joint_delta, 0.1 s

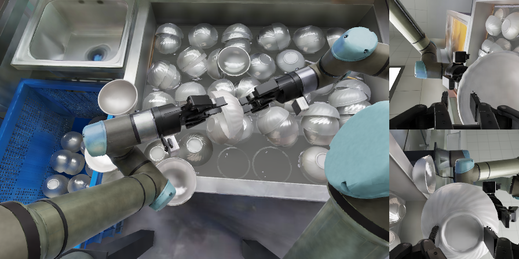R joints 74 -49 81 -39 -41 -84, 520 -133 328, -42 90 -7, -3 6 100, 64. L joints 48 -60 127 -235 -113 -85, 488 -65 397, 41 -89 -19, -8 17 -98, 34. Camera 246 -47 901, 32 7 -94, 7 -100 -5

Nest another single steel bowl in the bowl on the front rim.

R500500500500500500460 L497503495500504499466
